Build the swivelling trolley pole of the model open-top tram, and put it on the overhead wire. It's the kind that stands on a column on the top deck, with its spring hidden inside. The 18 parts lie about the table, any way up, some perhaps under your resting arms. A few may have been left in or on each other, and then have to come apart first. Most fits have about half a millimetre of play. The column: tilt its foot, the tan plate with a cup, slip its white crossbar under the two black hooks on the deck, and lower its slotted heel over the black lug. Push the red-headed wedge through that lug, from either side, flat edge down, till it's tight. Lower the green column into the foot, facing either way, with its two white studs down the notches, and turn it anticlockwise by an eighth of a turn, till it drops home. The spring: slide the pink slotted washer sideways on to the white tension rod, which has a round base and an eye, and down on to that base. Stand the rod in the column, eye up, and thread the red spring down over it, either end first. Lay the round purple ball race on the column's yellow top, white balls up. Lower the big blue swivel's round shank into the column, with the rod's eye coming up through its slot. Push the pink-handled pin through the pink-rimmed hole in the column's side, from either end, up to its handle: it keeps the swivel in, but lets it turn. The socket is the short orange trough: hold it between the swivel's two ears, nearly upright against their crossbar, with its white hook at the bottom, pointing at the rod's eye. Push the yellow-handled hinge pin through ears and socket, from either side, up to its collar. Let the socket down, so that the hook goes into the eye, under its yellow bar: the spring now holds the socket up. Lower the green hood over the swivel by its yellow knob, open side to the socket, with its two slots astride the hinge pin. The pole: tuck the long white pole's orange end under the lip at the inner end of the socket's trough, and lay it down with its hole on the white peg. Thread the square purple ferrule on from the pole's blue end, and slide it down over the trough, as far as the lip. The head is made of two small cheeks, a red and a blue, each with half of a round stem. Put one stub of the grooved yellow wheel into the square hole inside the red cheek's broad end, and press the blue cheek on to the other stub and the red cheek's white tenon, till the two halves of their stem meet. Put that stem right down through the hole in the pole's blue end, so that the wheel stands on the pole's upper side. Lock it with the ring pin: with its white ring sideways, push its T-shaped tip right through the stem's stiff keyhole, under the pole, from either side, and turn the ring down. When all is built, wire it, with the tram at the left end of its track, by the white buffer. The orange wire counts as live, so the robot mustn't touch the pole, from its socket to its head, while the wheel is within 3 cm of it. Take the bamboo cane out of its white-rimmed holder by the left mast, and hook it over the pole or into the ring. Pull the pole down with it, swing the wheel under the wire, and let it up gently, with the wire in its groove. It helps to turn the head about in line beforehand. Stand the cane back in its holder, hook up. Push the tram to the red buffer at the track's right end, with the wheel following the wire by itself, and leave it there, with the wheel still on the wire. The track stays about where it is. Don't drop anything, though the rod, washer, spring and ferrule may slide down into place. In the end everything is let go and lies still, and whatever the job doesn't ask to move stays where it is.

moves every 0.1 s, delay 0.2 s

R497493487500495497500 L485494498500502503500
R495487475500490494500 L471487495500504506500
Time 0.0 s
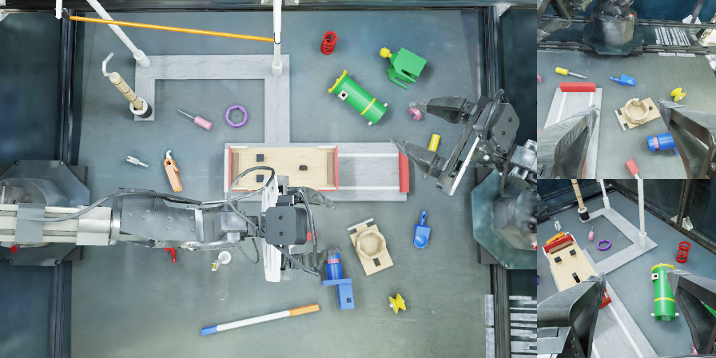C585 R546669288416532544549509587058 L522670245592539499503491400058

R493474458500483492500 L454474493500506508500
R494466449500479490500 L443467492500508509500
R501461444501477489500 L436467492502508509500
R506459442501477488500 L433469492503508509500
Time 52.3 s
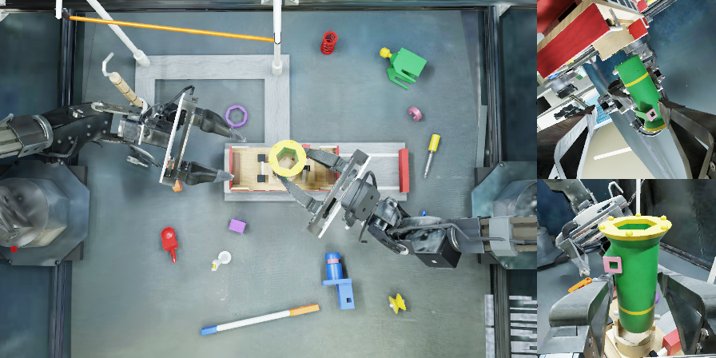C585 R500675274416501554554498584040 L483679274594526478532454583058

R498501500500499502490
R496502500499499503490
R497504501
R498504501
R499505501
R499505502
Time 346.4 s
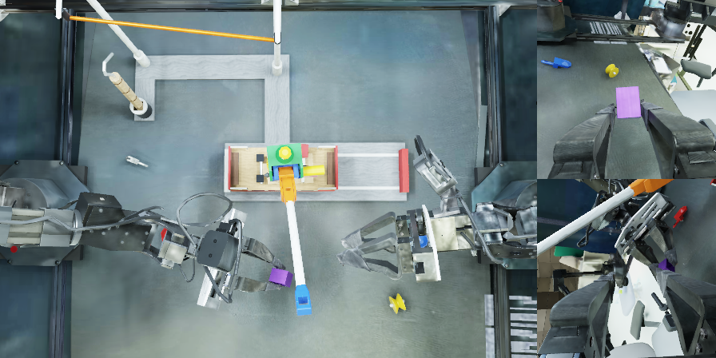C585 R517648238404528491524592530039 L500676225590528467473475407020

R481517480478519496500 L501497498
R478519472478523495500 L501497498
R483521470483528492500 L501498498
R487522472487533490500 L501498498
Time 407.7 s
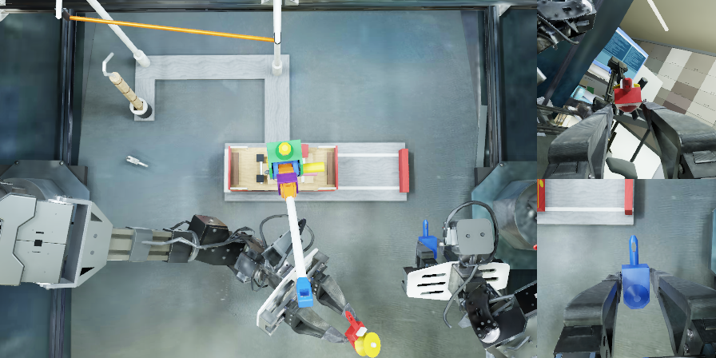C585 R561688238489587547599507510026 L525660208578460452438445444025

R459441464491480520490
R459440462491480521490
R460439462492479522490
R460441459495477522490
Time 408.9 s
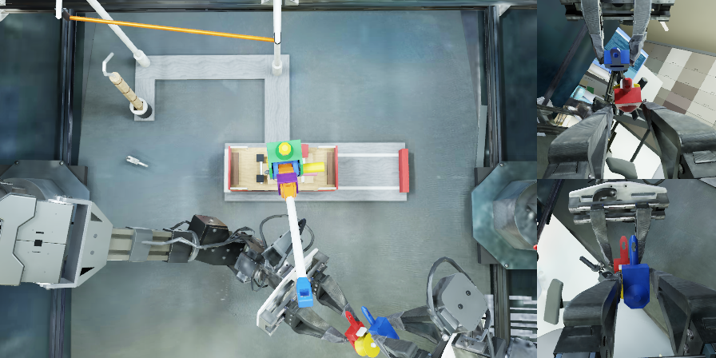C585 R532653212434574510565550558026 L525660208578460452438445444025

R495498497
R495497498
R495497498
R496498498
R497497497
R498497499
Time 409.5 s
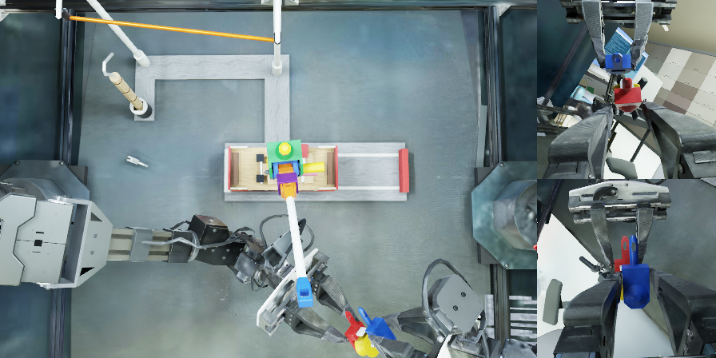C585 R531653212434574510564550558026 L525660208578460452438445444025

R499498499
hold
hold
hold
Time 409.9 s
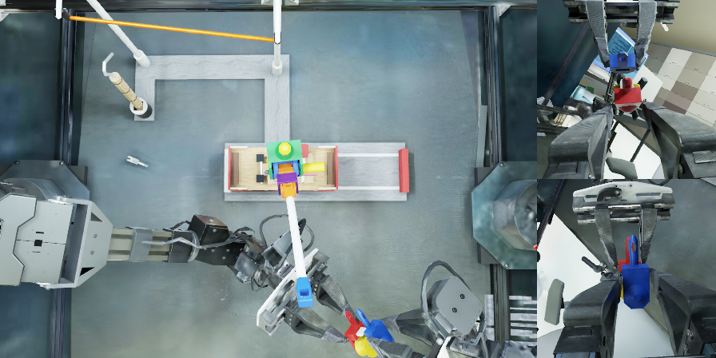C585 R530653212433574510564550558026 L525660208578460452438445444025

hold
R501498498499500501490
R502497496498501501490
R500499497
R499502497
R498504497
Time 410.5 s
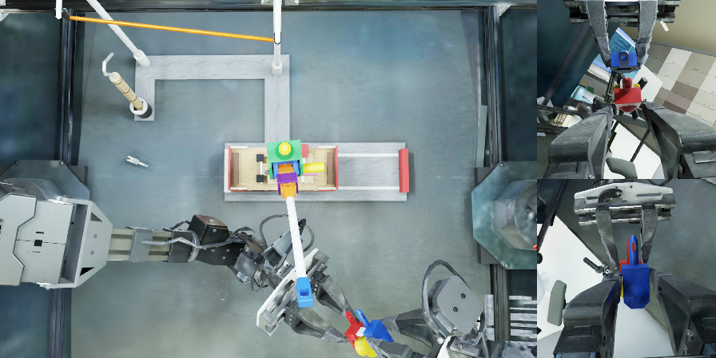C585 R530652212433573510564552557026 L525660208578460452438445444025

R498505497
R499504498
R500503500
R500503500
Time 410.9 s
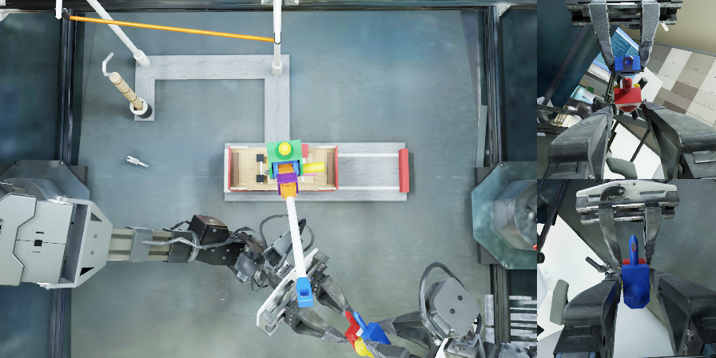C585 R529653210432573509564552556026 L525660208578460452438445444025

R501502501
R501502500
R501502500
R501502501
R501502501
R501502501
R501502500
R501502501
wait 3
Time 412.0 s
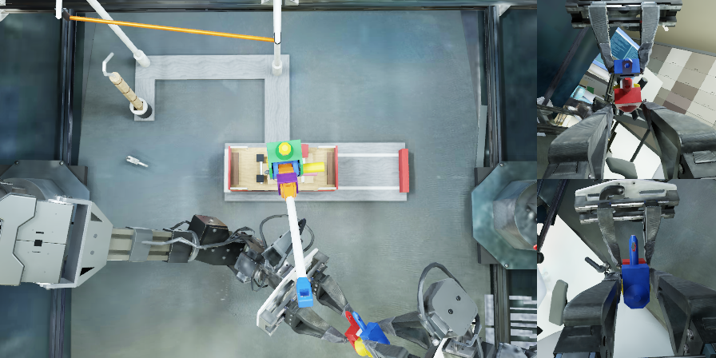C585 R529653210432573509564552556026 L525660208578460452438445444025

hold
R500500500499500499490
R499501499
R499501499
R497501499
R497502498
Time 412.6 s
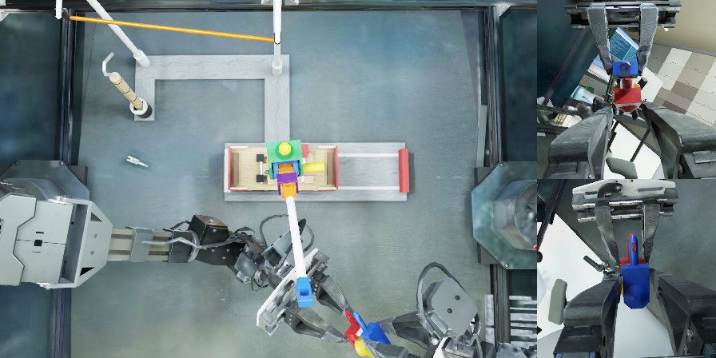C585 R529654210433574509564552556026 L525660208578460452438445444025

R497503499
R497503499
R497503499
R497504499
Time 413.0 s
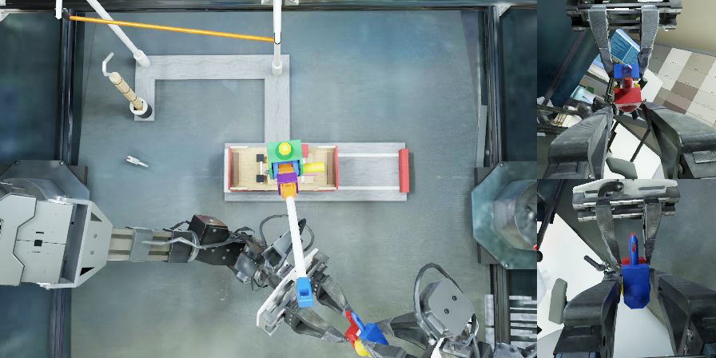C585 R529655210433574508564552556026 L525660208578460452438445444025

R497505499
R497505499
R497506499
R497505499
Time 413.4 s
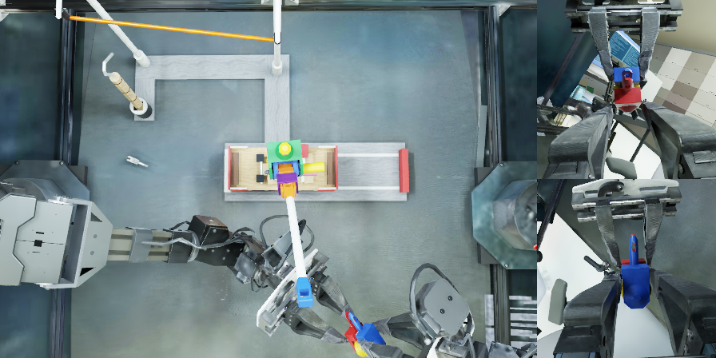C585 R528655210433574508564552556026 L525660208578460452438445444025

R497506499
R497505500 L501499502
R498503501 L501499502
R498503501 L502499503
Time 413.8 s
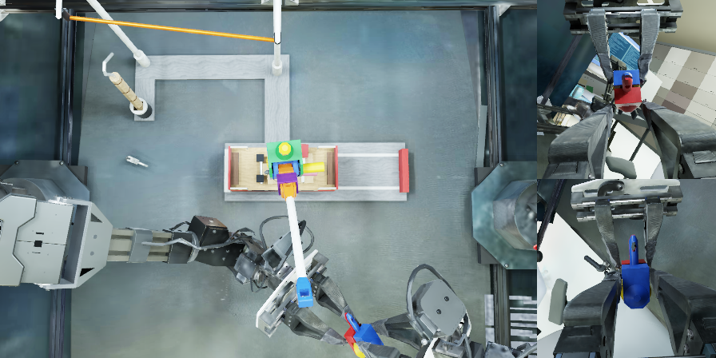C585 R527656209433573508564553556026 L525661207578460452438445444025

R500500500 L501498502
L501499502
L501499502
L501499502
L501499502
L501499502
hold
R498502499500500501490
R497503499 L501498501
R496503498 L501498501
R495505499500499502490 L501498502
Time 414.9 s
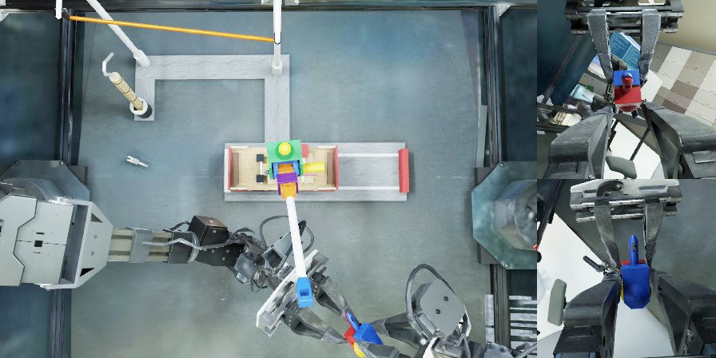C585 R527657209433574509564552556026 L525661208578461452438445444025

R495506500 L501498503
R494507501 L502498504
R494508502501501502490 L502497505
R493508503 L502496506
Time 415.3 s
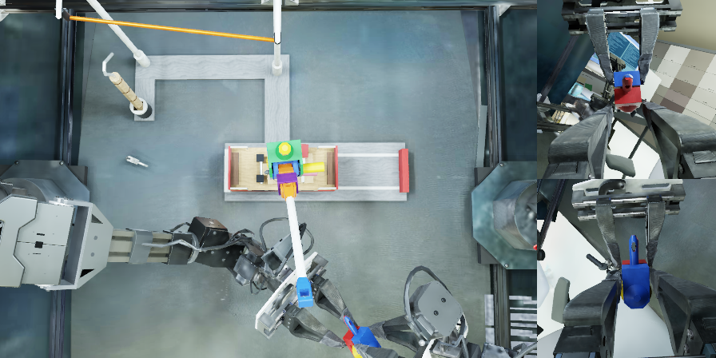C585 R527657208432573506563554555026 L524661206578461451437446444025

R500500500500500500490 L503495507
R500500500 L504494508
L504494509499497500490
L503494509
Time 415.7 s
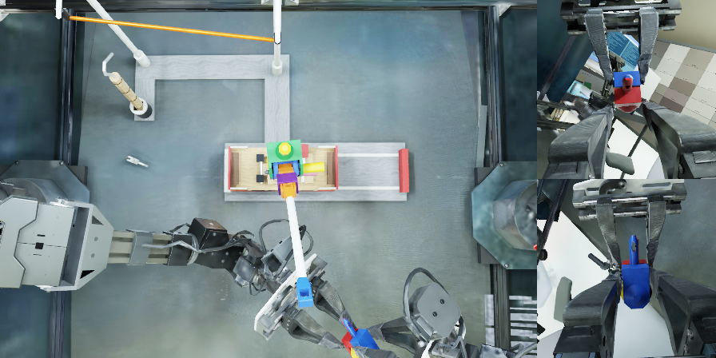C585 R526658207431572506563555555026 L524662206578462450437445444025

L503494507
L502494507
L502494508
R497500500500500502490 L502494507
R496502499 L502494507
R495503499 L502493507
R494505499501500502490 L502493508
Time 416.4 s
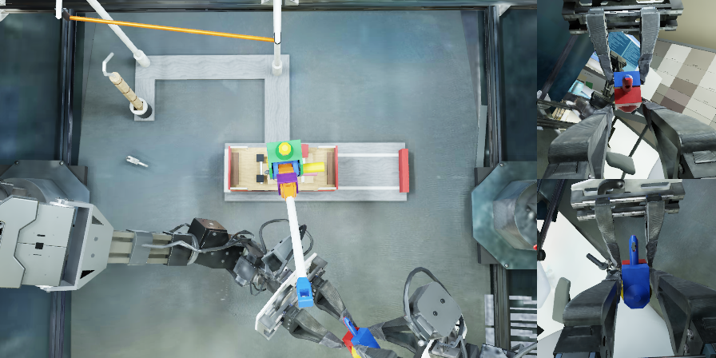C585 R527658207432573506563555555026 L524662206578462451438445444025

R494507500 L503494510
R493508501501500502490 L504493510499497499490
R493509502502501502490 L504493511499497498490
R492510503502501502490 L505493512499497499490
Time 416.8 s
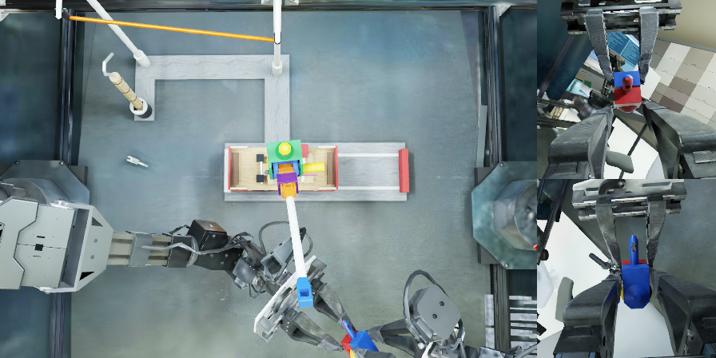C585 R526658206430572506562556554026 L524663205578462450438445445025

R492511504503501502490 L505492515499496499490
R491512506503501501490 L506492515498496499490
R491513506503501501490 L506491516498496498490
R500500500500500500490 L507489517498496498490
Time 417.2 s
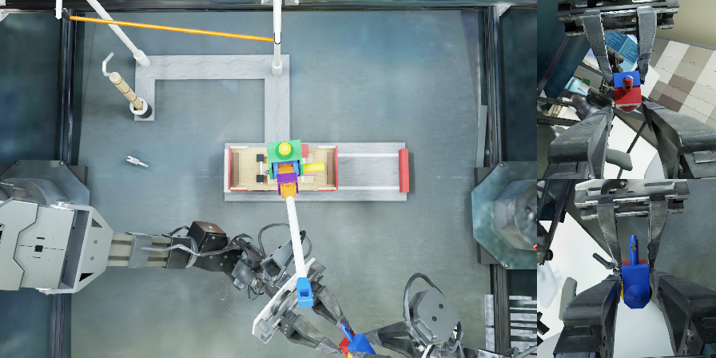C585 R525659205428570505561558554026 L523663203577463449437445445025

R500500500 L508489519498495498490
L508489519498495498490
L507489517498496498490
L507489517498496498490
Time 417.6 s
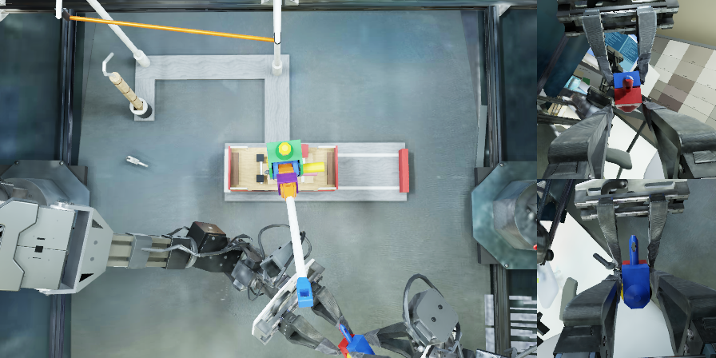C585 R525659205428569506561559553026 L523664203577463448437445445025

R498501499500500499490 L507488517498496498490
R497502499501501497490 L507489517498496498490
R497502499501503496490 L507489517498496498490
R497503499501503496490 L507489517498496498490
R495504499503502500490 L507489517498496498490
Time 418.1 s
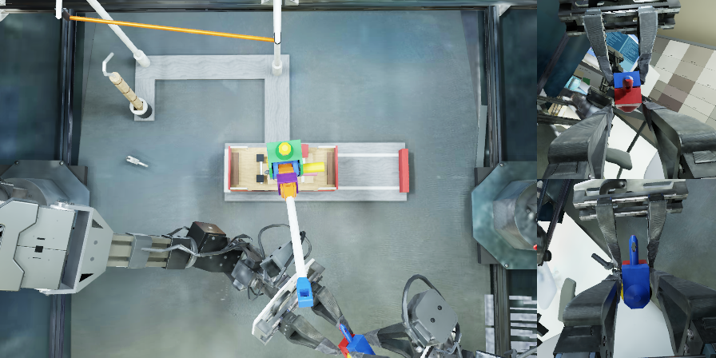C585 R525659205430571507563557553026 L523664203577463449437445445025

R495505499504500504490 L507488517498496498490
R495506499502497504490 L507489518498495498490
R494506501500493503490 L508489519497495498490
R495506503499496499490 L509488521497495498490
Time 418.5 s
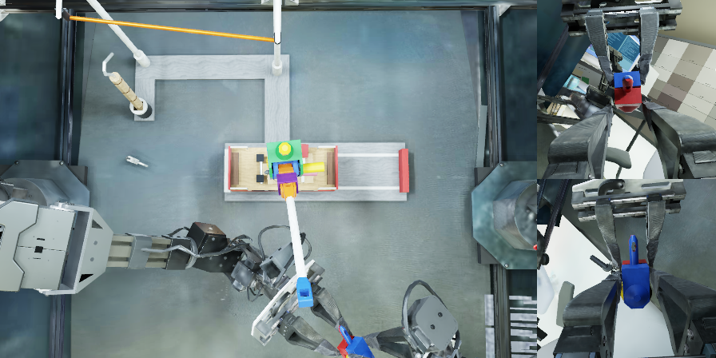C585 R525660204430571509563557553026 L523664202577463448437445445025

R496506504499499496490 L509489523497494498490
R496505504500502497490 L509488524497494498490
R496505504501503499490 L509488523497494498490
R496505504502503500490 L509488523497494498490
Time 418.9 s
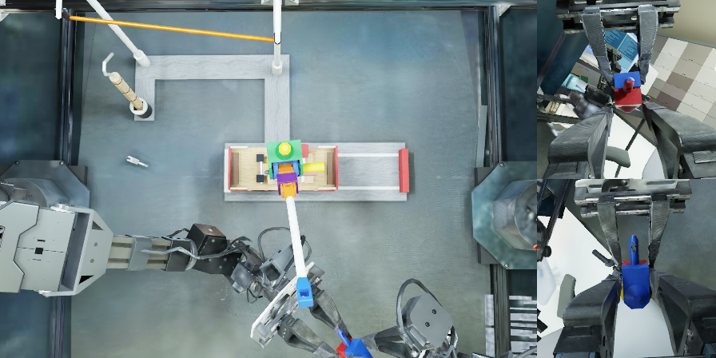C585 R525660203430571504561557555026 L522664202577464447437445446025

R496505504 L509488523497494498490
R496505504 L509488523497495498490
R496505503 L509488523498495498490
R496505503 L509488523498495498490
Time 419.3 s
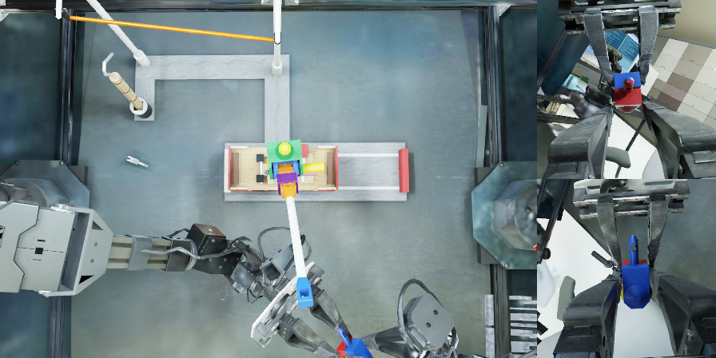C585 R525660203430571506562557554026 L523664202577464448437445445025

R496505503 L508488522498495498490
R496505503 L508488522497495498490
R496504503 L508488522497495498490
R496505503 L508488522497495498490
R498502501500500500490 L507490519498495498490
R499500499500499501490 L506492515498496498490
L505493512498497499490
L503495509499498499490
R499500500500500500504 L502497505499499500490
L501500501500500500490
R498500499500500501514
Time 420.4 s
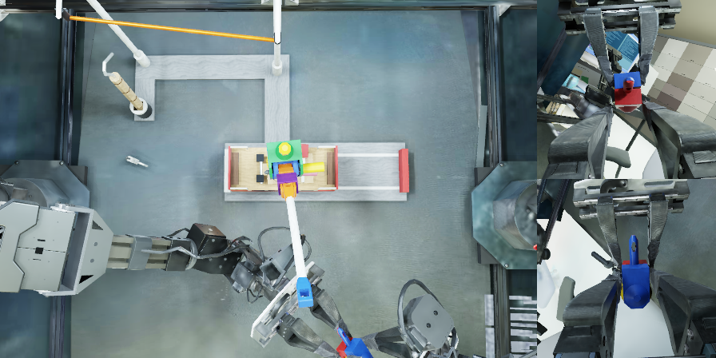C585 R525660203430571506562557554026 L523664202577464448437445445025

R499501500500500500512
R499500500500500500508 L501499502
L498500496
R500497499 L498501494
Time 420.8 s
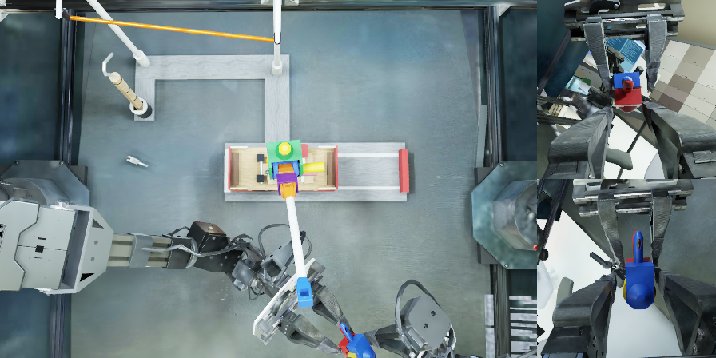C585 R524661203430571507562556554036 L523664204578463449437445445025

R500497498 L498501495
R503495499 L498501495
R506492498 L498501495
R508490499 L498501496
R509489498 L499501497
R508490497 L499501497
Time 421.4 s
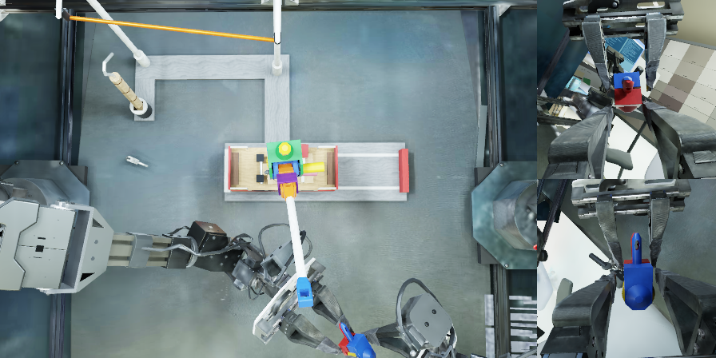C585 R525660204430571507563556554037 L523664203577463449437445445025

R507490497 L499500497
R507490497
R507489497
R505492497499499501482
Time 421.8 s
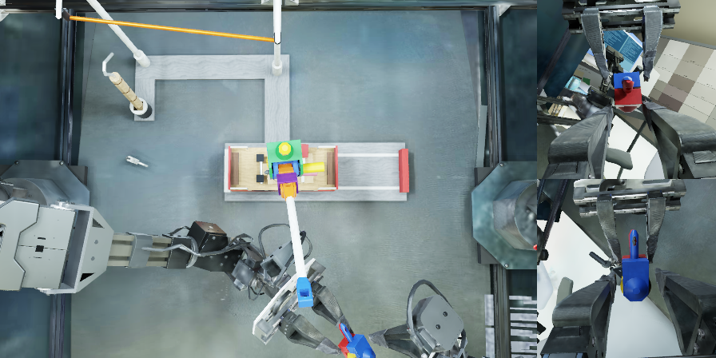C585 R527658204430571507563556554037 L523664203577463448437445445025

R503494497499499501482
R502495497499499501489
R502496497
R502496497
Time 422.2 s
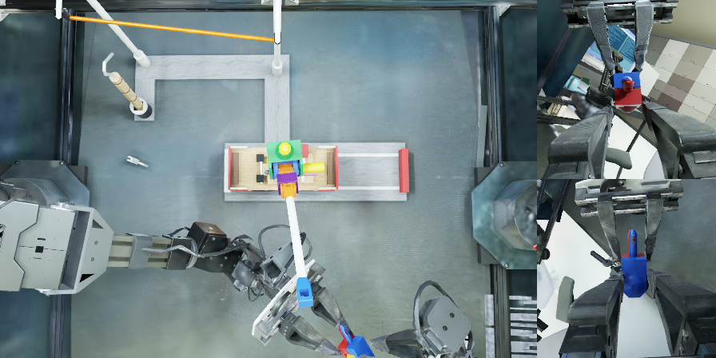C585 R528657204430571507563556554020 L523664203577463448437445445025

R502497498
R501498498
R501498499500500500481
R501500500500500500481
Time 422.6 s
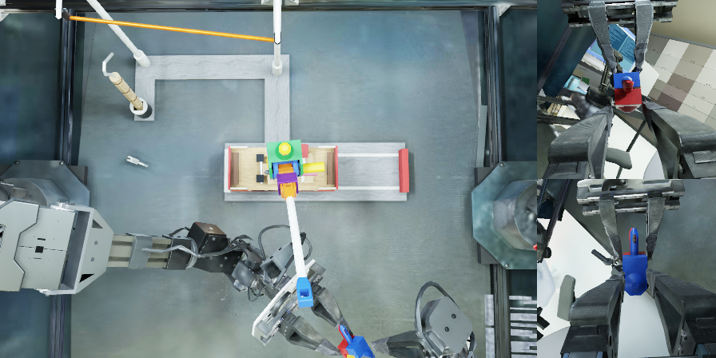C585 R528656203430571506562557554019 L523664203577463448437445445025

R500499500500500500492
hold
hold
hold
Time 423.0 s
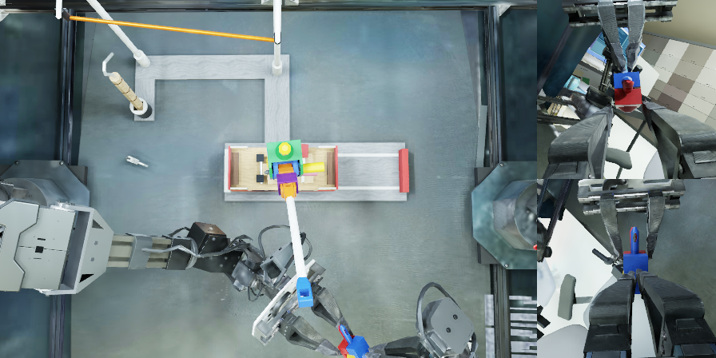C585 R529656203430571506562557554000 L523664203577463448437445445025

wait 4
R499499503
R498498506
R498498508
R497498510
R497501508
R496503505
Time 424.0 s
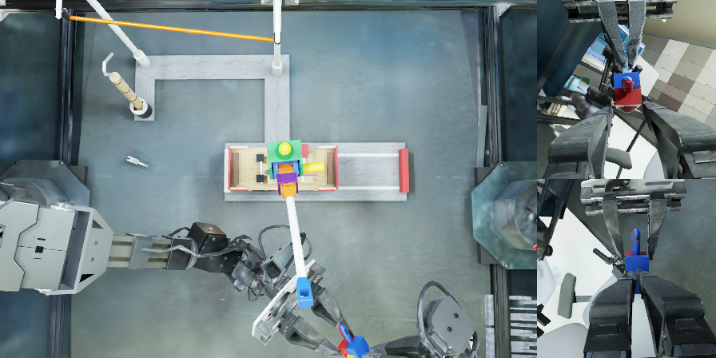C585 R529655204429571505561557555000 L523664203577463448437445445025

R497506503
R497507502
R497508502 L501500502
R497509503 L502498504
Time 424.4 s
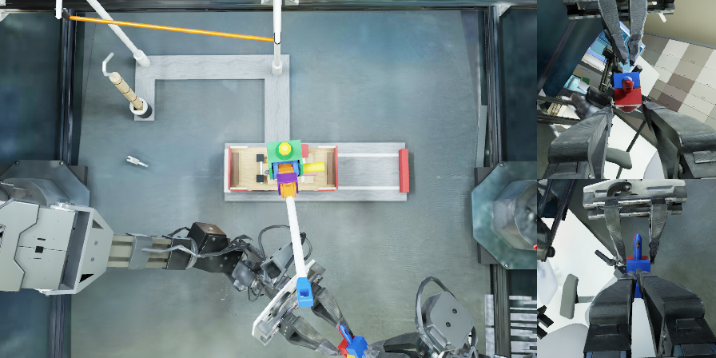C585 R528654204429570505561558555000 L523664203577463448437445445025

R496510503 L502496506
R497511503 L503494508
R497511503 L504494510
R497510503 L505492512
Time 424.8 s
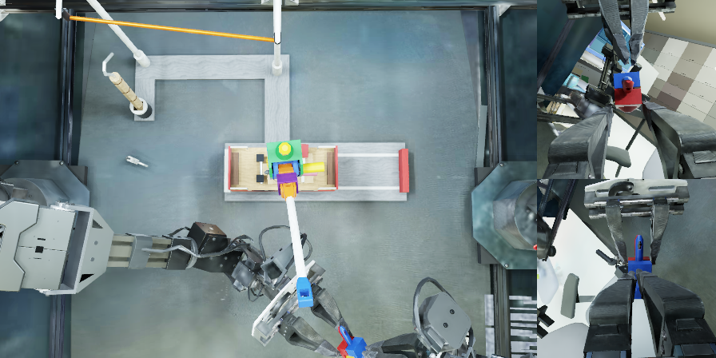C585 R527655204429570504560558555000 L523664202577464447437445446025

R497511503 L505491511
R498511503 L505490510
R498511504 L505489511
R498512504 L505490510
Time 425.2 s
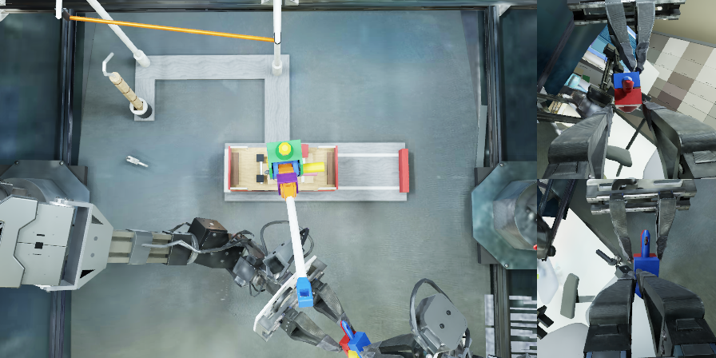C585 R526655204429570504560558555000 L524664204577465447437444445025

R498511504 L504490510
R498511504 L504490509
R499510505 L504490509
R499510505 L504489509499498498490
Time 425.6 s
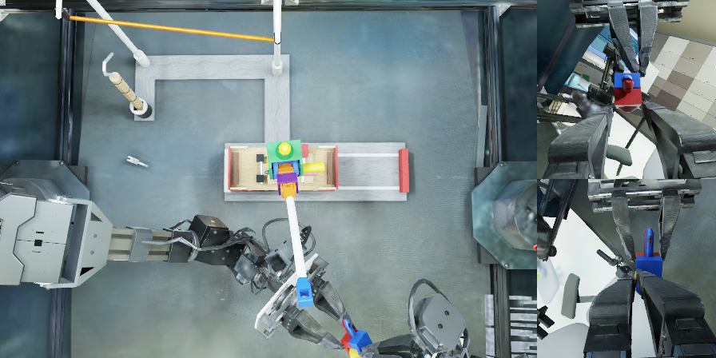C585 R526656203428570504560558555000 L524663205577465446437444446025

R499510505 L504489509499498498490
R499510505 L504490510499498498490
R499509505 L503489509499498498490
R499507504 L503490508499498498490
R499507504 L503490508498498498490
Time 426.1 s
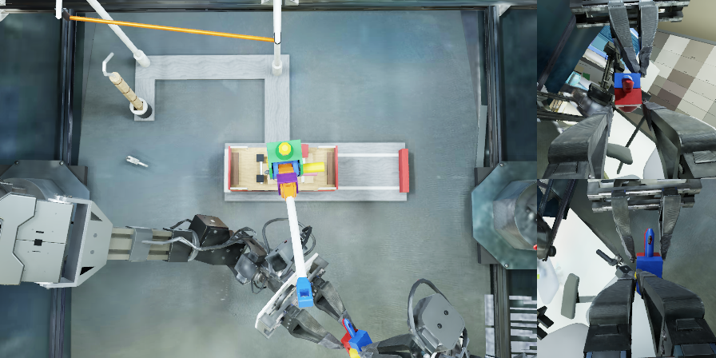C585 R526656203428570504560558555000 L524664205577466446437444445025

R500505503 L502493505499499499490
R501502502500500500500 L501495503
R501499501 L500497501500500499490
R501497500500499501500 L500499499
R502499502
R504501504
R505504506
R505506508
R502505506 L499502498
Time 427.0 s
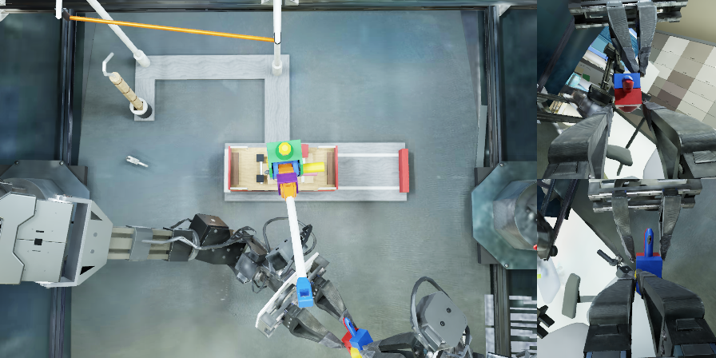C585 R527656204428569503559559555000 L524663205577465446437444446025

R501507504 L499501497
R500508502 L499501497
R499509503 L499501497
R499510502 L499501497
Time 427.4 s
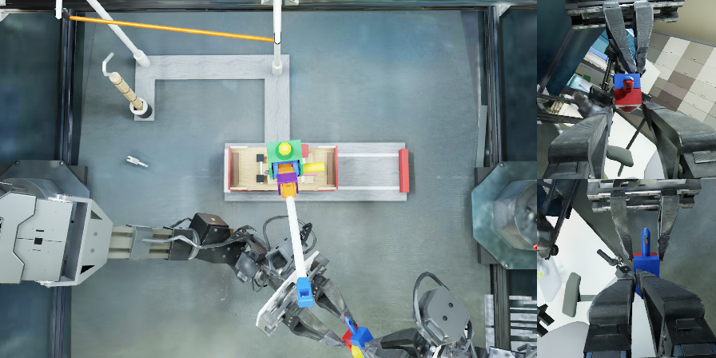C585 R527656205427568502558560555000 L524663206577465447437444445025

R499511502
R499511504 L500499501
R499512504501502498500 L501497502
R500513505502502497500 L502496504
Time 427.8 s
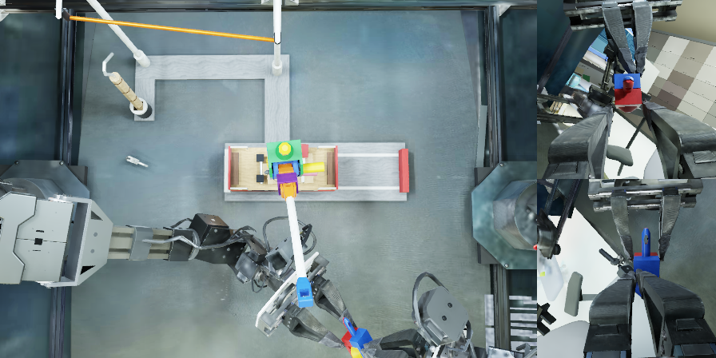C585 R527656204426568501557561555000 L524663205577465446437445445025

R499513505502501497500 L502494505
R500514506502501497500 L503492507
R500515506502501497500 L503490507
R500514507502502497500 L504487509
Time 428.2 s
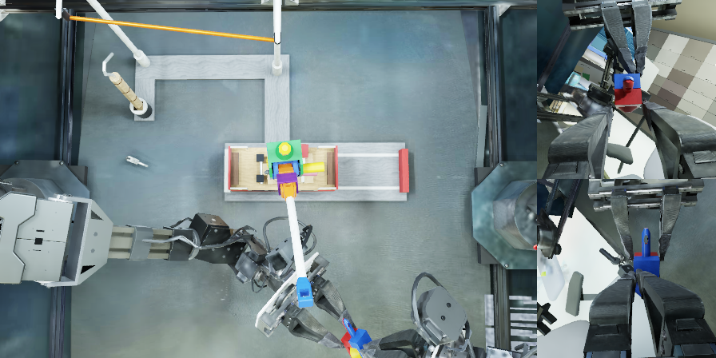C585 R527656204426568501557562554000 L524664205577466445437445445025

R499514507502502498500 L504484510
R499514507502502498500 L504483511
R499514507502502498500 L505480512
R499514507503502497500 L506477514499498498490
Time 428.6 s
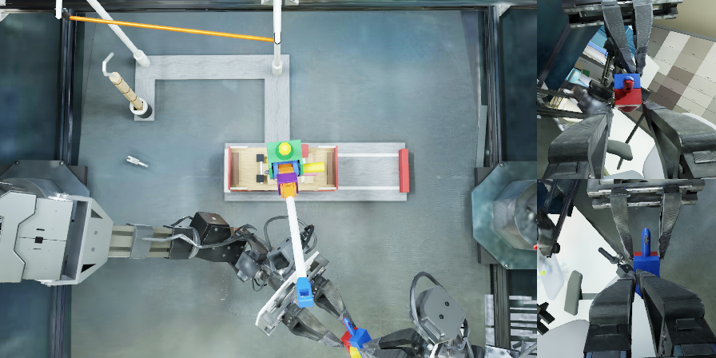C585 R527658204426568500557562555000 L524665205577468444437444446025

R499514508503502497500 L506474515498497498490
R499514507502502498500 L506472516498497497490
R499515508502502498500 L506471517498497496490
R498513509503502498500 L506470517497497496490
